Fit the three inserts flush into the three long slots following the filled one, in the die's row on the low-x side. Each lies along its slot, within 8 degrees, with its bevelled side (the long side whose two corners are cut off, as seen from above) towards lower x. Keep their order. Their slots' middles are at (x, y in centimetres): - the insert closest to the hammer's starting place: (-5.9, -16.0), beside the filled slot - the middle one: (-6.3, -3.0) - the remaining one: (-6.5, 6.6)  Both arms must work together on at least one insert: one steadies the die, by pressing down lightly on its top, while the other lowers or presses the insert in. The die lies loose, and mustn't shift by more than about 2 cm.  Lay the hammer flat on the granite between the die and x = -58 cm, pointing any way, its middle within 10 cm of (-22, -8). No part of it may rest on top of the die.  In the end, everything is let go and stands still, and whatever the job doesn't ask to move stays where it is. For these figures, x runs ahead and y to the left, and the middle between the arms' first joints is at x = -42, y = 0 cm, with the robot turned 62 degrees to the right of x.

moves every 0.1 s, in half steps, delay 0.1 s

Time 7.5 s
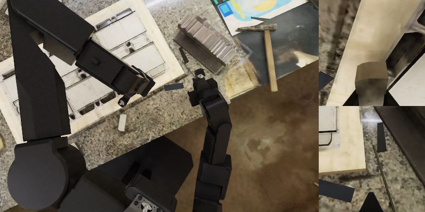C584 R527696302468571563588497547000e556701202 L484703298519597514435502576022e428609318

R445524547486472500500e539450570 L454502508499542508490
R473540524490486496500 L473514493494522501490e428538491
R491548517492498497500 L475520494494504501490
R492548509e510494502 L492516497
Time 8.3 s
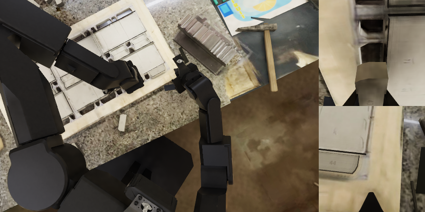C584 R516707311460573555581500558000e560695214 L479706299519598510453500588022e417611316

R505534497 L494516501
R505530495 L497510504
R505532493 L494508499e473536493
R504534490 L496506497e467542492
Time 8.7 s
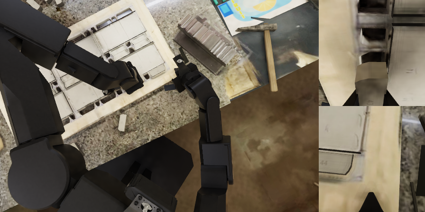C584 R516710311461573556582500558000e560695213 L479707300518598510454499589022e414615316

R502532490 L491508492496494499490
R504526490e512498492 L492504497
R504522490e511496494
R504522490 L496502497
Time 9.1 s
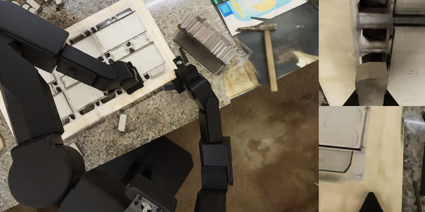C584 R516711311460572556581499558000e561695213 L478708300518598510452500588022e412618316

R504520490 L496502497
R504520490 L496502497
R504520490 L496502497
R504522490 L496502497
R504522490 L495502495
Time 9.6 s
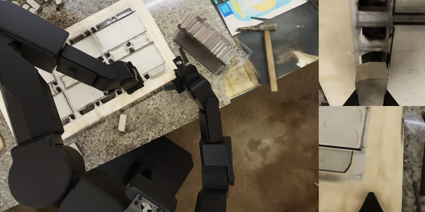C584 R516711311460572556581499558000e561695213 L478708300518598510452500588022e412618316

R504522490 L495502495
R504522490
R504522490
R504522490
R504522490 L498502498
R504520490
R504522490 L498504500
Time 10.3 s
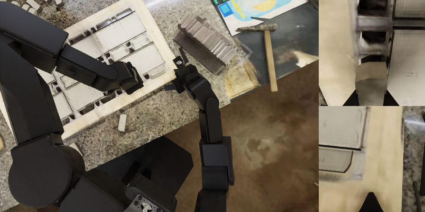C584 R516711311460572556581499558000e561695213 L478708299518598510452500587022e411619315

R504520490 L498506500e481526495
R504522490 L498510500e479532492
R504522490 L497516495
R504522490 L500512502
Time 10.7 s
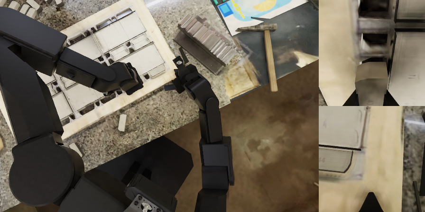C584 R516711311460572556581499558000e561695213 L477710299517598509452500588022e409623315

R504522490 L503510507
R504522490 L503508507
R504520490 L501506504e496510497
R504522490 L501502504e496508497
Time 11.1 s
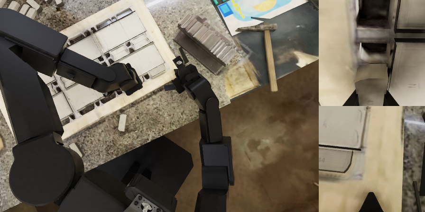C584 R516711311460572556581499558000e561695213 L477711299518598510452500588022e409624315

R504520490
R504522490 L499502504
R504522490 L499502504
R504522490 L499502504
R504522490 L499502504
R504522490 L499502504
R504520490
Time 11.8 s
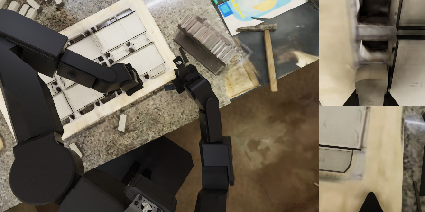C584 R516711311460572556581499558000e561695213 L477711299518598510452500588022e409624314

R504522490
R504520490
R504520490 L500498500500500500514
R504520490 L500496500500500500509
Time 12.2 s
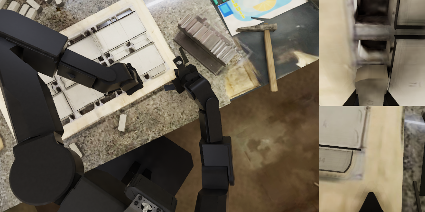C584 R516711311460572556581499558000e561695213 L477711300518598510452500587024e409624314

R504520490 L500496500500500500506
R504520490 L502496500
R504522490 L502494500500500498479
R504520490 L502492500500500498479
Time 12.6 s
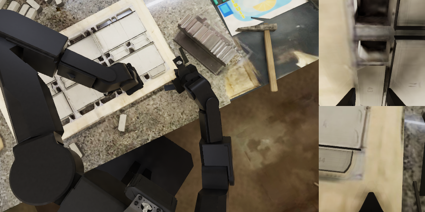C584 R516711311460572556581499558000e561695213 L477711300518598510451500587013e409624314

R504522490 L500498500500500500491
R504522490 L500506498
R504522490 L500506498e494514497
R504520490 L500512498e494518497
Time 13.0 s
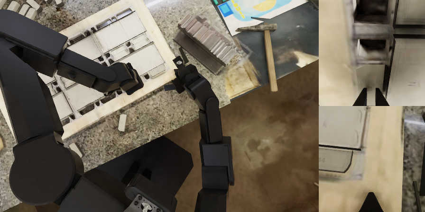C584 R516711311460572556581499558000e561695213 L478711300518598510452500587008e408625314

R504522490 L500516498
R504520490 L496512501
R504520490 L500500500500500500500
R504522490
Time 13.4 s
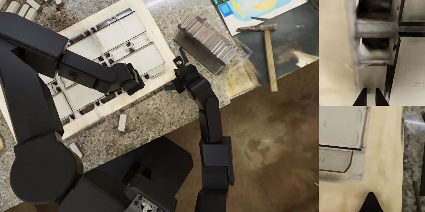C584 R516711311461573556581499558000e562695212 L478712300519598510452500588008e408626314

R504522490
R504520490
R506502487 L498484500
R509482483 L498466500
R529446473498502500500 L491452470498482502540
R549416466504506501500 L488440439497464504540
R587424456510516500540 L486458382489456504536
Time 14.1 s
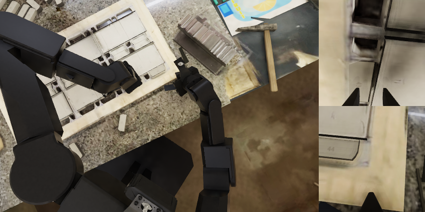C584 R520705306461576553582502557000e565694209 L473705300511598515434496575042e408629314

R611450444510520502540 L483486353478452500516
R576482459506514501540e551494440 L502496383482480497507
R575492456504516501540e548490437 L494488406492466499500e555478520
R583480445504514501528 L489474425506438503500e579422534
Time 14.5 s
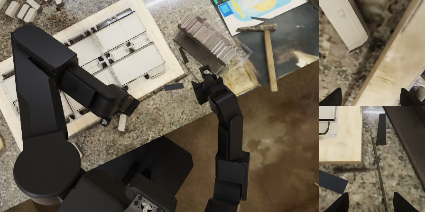C584 R538698298467573560588501547058e574693197 L468707277505600503419502559058e414639314

R615476445506522501513 L480474403497418508500e572446527
R640486454506528501500 L465468398495404517500e561466521
R631490484508526501500 L459474444504416525500e542482514
R631498507506528501500 L459494481507446528500e523500506
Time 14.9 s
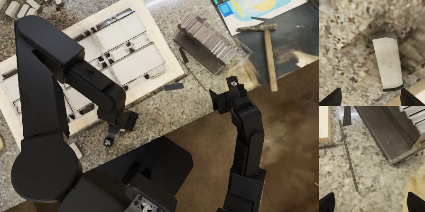C584 R561694290477569569595500532071e582690187 L466704259504600497402504518058e419635317

R632512537502528502500 L486514498505490509500
R634514556502528500500 L503514496
R632516568504530499500 L501518494
R624526568504530503500 L501518494
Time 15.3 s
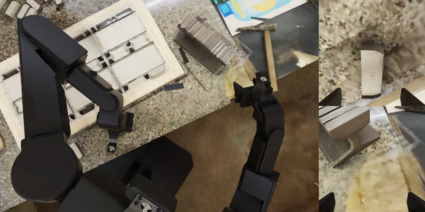C584 R586696300490565575599499514071e586686189 L464706260500600500401500513058e421635317

R613540571501526504500 L503510496
R608544576501524504500 L503504496
R598556568499524504500 L503502496
R585566562497524504500
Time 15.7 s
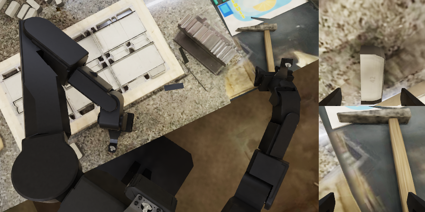C584 R610702316505560580600499495071e588679201 L464708260500600500401500513058e421637317

R552564542495516503500
R532548528495510503500
R516526511
R505512505
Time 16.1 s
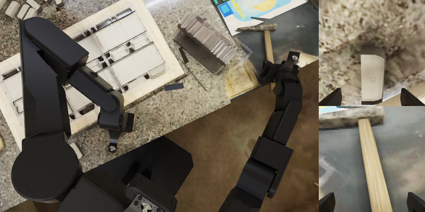C584 R616709321509561579599501488071e588676208 L464708259500600500401500513058e421637317

R497504504
R495502505
R495500505
R495500505
R495500505
R495500505
R495500505
R497500506
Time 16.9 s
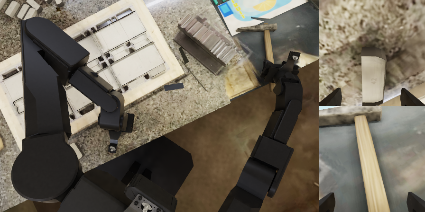C584 R616710321509562578599500489071e588675209 L464708259500600500401500513058e421637317

hold
hold
hold
hold
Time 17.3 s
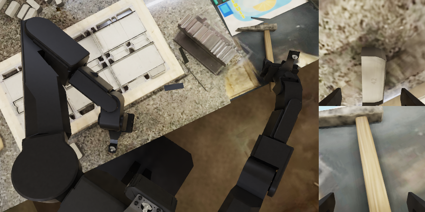C584 R616710321509561578599500488069e588674211 L464708259501600500401501514058e421638317

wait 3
R501510508500500500491 L498510500
R505520517500500500491 L498518500
R504530523498500502495 L495524495
R506534523 L496526497
R508538522 L496524497500502502500
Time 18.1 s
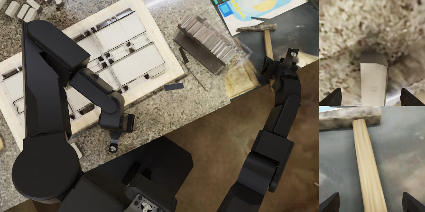C584 R617713327509560579599500489061e587670217 L464713259501600500401500514058e421641316

R509540520 L496520497
R508536512 L500512498500500500460
R507532505 L498504498498500500460
R507528497 L500500502500500500469
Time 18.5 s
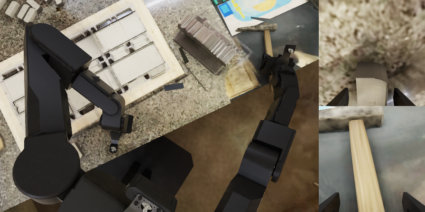C584 R618717330509560579599500489061e587665224 L463715258500600500401500515024e421643315

R505522495 L499498504502498500489
R501518494 L500498502500498500491
R500514498 L500498502500500500491
R498510500 L499478504500500500492
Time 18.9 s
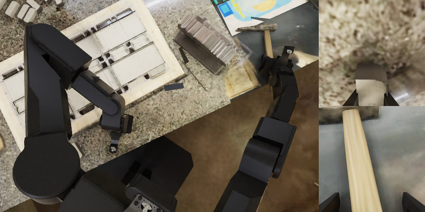C584 R619721330510561579599500488061e586662227 L463715258500600500401500515022e421642316

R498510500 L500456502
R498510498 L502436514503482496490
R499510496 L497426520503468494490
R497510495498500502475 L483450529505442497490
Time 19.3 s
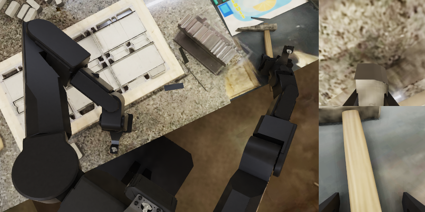C584 R619721330510561579599500488061e586661228 L463707259498600498400498502022e417637315

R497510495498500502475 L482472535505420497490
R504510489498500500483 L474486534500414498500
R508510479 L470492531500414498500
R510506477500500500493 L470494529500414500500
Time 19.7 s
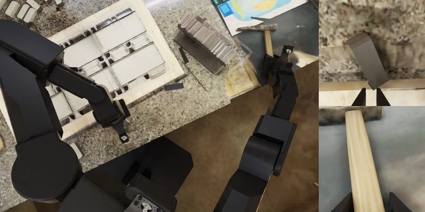C584 R618721330508562578599499490032e586661228 L459704269500600501423500436010e402631311

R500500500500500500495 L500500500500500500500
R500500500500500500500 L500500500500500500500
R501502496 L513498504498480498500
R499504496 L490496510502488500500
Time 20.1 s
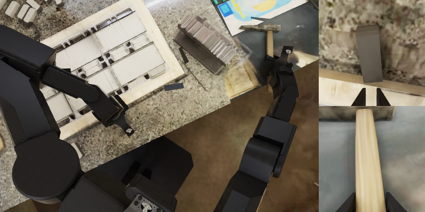C584 R618720330508562578599499490028e586662227 L459705269500600500428500431010e397631309

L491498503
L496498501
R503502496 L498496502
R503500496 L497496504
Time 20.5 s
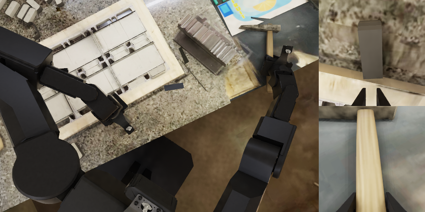C584 R618720330508562578599499490028e586662227 L459705269500600500428500431010e396631308

R500502498500500500493 L499498492500496500540
R500502498500500500493 L499500482500492500540
R500502498502500500474 L500500467498496500540
R503502496500500500475 L503496458498498498540
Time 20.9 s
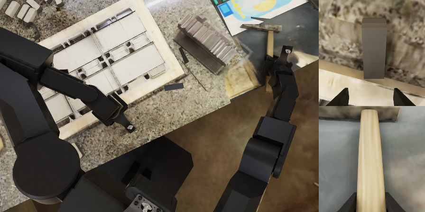C584 R618720330508562578600499490026e586662227 L459706269499600502433500426056e397632308

R503502496500500502475 L506496454496500497529
R503502496 L500496451494500497513
R505506495 L502504466
R505506493 L497512469496502499500e523512508
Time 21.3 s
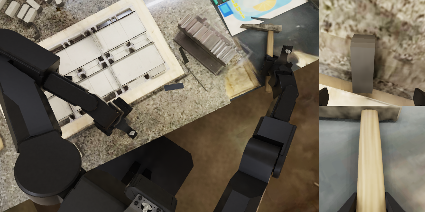C584 R618720330508561578600499490026e586662227 L459707263500600502435501424084e400637309

R505504493 L499508482e523502510
R505504495 L500506490
L508504503
R503504496 L506508503
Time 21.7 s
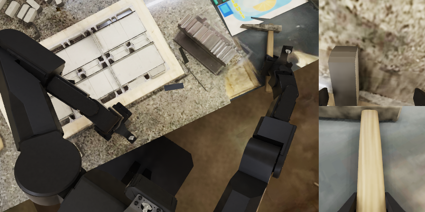C584 R618720330508561578600499490026e586662227 L459710260500600500434500425085e403639310

R505504495 L501508504
R505504493 L499510504
R503504494 L500514500
L498516500e511500506
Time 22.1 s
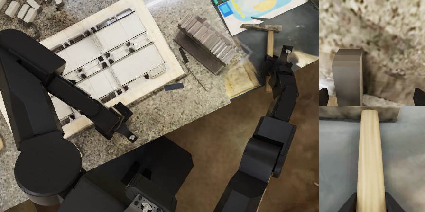C584 R618720330508561578600499490026e586662227 L459712260500600501434501425085e403640310

L500512500e511498506
L499502506
L506496511
L506496511
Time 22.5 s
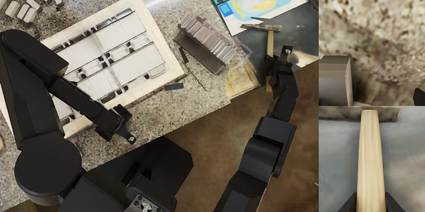C584 R618720330508562578600499490026e586662227 L458714258498600499434498425085e405641311

L506496511
L506496511
L506494511
L506494511
L505496507
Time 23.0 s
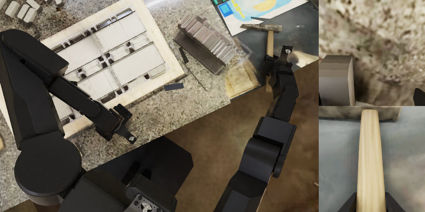C584 R618720330508562578600499490026e586662227 L459714259499600499434499425085e405641311

L503496507
L503496505
L503496507
L503496505
L503496507
L503496505
L503496507
L503496505
L503496505
L503496505
L503496505
L503496505
L503498505
L504498503
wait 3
L498498498
L493496493
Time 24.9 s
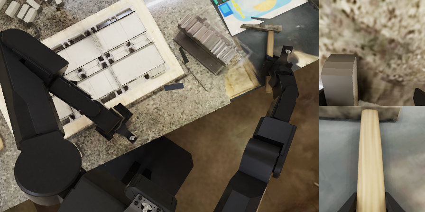C584 R618720330508562578600499490026e586662226 L459714260500600501434500425085e405640311

L490492488
L487488483
L486482477
L482482476
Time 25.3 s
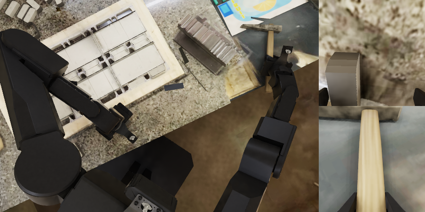C584 R618720330508562578600499490026e586662226 L459713260500600502434502425085e404640311

L480482474
L477486472
L475488467494502501500
L473488469493500503500
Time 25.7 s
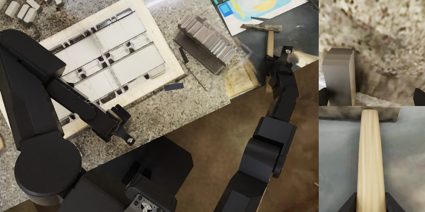C584 R618720330508562578600499490026e586662226 L457711258501600502434503425085e403640310

L477488472
L481488472
L491490484496502501476
L503492496496502501476
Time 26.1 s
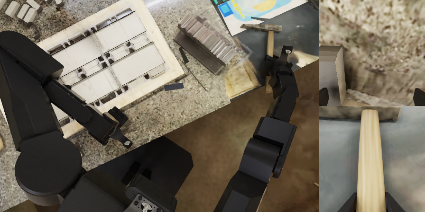C584 R618720330508562578600499490026e586662226 L456709256501600502434502425073e402640309

L502494498496502501488
L510494510
L510496510
L514498515
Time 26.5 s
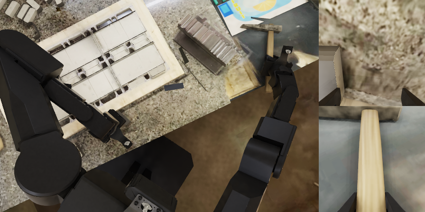C584 R618720330508562578600499490026e586662226 L456708256499600500434499425060e402639310

L510500510
L509500508
L511500508
L514500513
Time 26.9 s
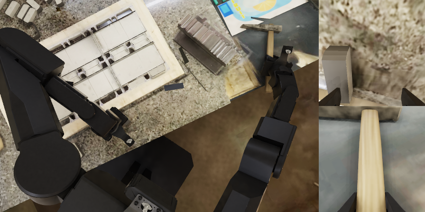C584 R618720330508562578600499490026e586662226 L459708258500600500434500425060e403638311

L510500510
L503500505
L500502500
hold
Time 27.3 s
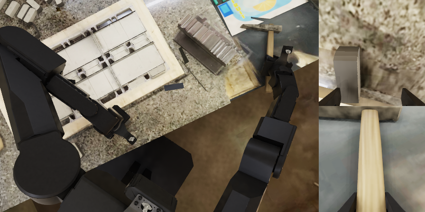C584 R618720330508562578600499490026e586662226 L459707259500600500434500425060e405637311

hold
L508504503500502500515
L515506509498502500515
L515516509500500500509
L508524510
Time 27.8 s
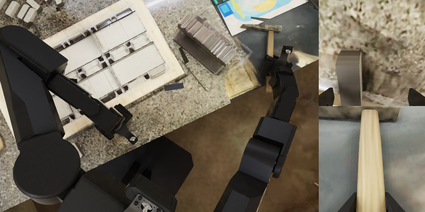C584 R618720330508562578600499490026e586662226 L462708260500600500433500426074e406638312

L500528500
L495530495
L486522487
L481514480
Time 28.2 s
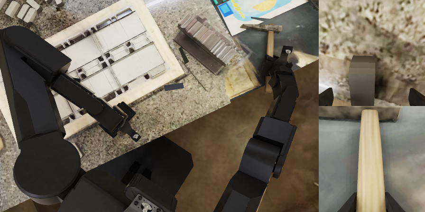C584 R618720330508562578600499490026e586662226 L463712261501600502433502425075e407640312

L480506476
L476502473
L477496472
L476490465494502501500
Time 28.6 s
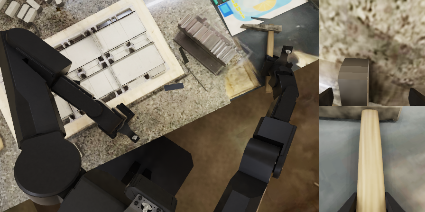C584 R618720330508562578600499490026e586662226 L461713259501600502433503426075e406641311

L474486465494502501500
L471484469
L473484467
L475484469
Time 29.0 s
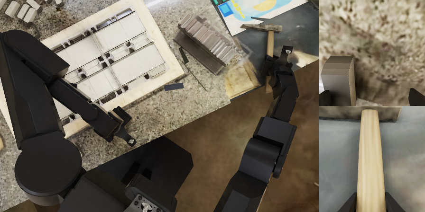C584 R618720330508562578600499490026e586662226 L459711257501600502433503426075e405642310

L478488474
L480492476
L478494474
L479494472
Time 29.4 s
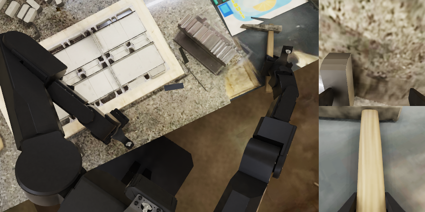C584 R618720330508562578600499490026e586662226 L457711255502600502433503426075e404642310

L478494474493502503500
L480494476
L481494480
L483494479
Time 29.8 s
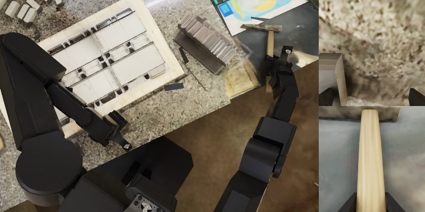C584 R618720330508562578600499490026e586662226 L455710253501600501433502426075e403643309

L489494484
L489496484
L489496484
L489494484
L490494486
L490494486
L490494486
L490494486
L490494486
L490498488
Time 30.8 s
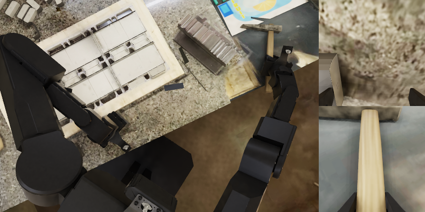C584 R618720330508562578600499490026e586662226 L455710252501600500432501426075e403643309

L493500493
L496500497
hold
hold
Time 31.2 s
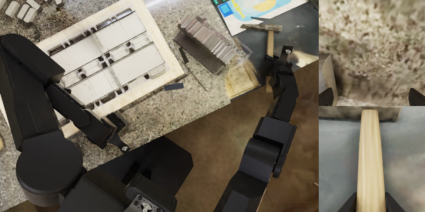C584 R618720330508562578600499490026e586662226 L453710251500600499432499426075e402642309

L502486500498504500500
L504472503496508499500
L516474515483534495522
L524484523471558493522
L534504559477562494513
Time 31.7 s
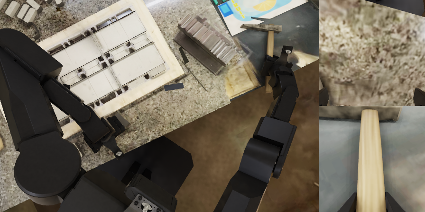C584 R618720330508562578600499490026e586662226 L453704247499598480414489449095e404636311

L534514559474564497500
L543514558472566495500e572492529
L543514554472568495500e575514523
L546514551470566497500
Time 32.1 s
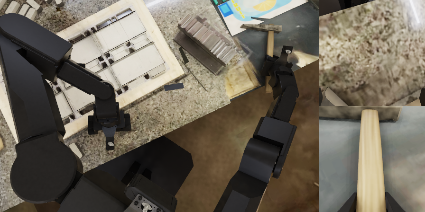C584 R618720330508562578600499490026e586662226 L456705254484590459401485505097e413632315

L544510538466566498500
L544508526464562498500
L545500512460558497500
L514484513468564498500e629388529
